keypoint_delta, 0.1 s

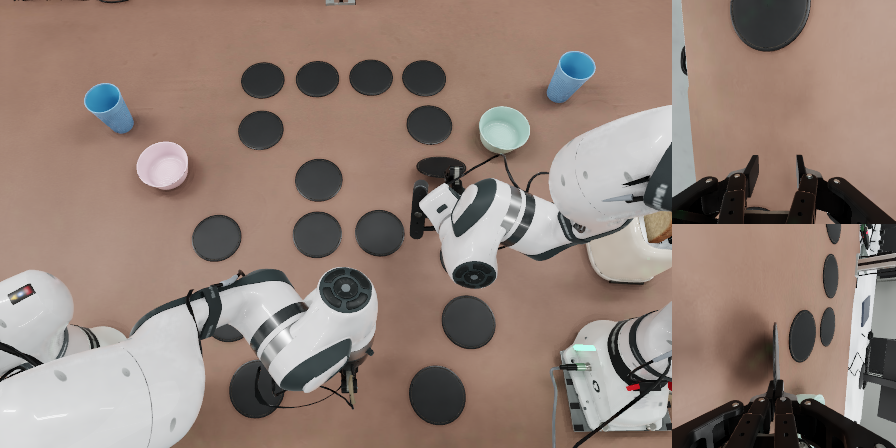R 240 961 483, 7 57 82, -2 -82 58, 5. L 8 950 73, 0 98 -20, -2 20 98, 42. Camera 1032, -1 93 36, 100 2 0

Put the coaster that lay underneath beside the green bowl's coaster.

R501511499495513492494484512 L500500500500500500500500500
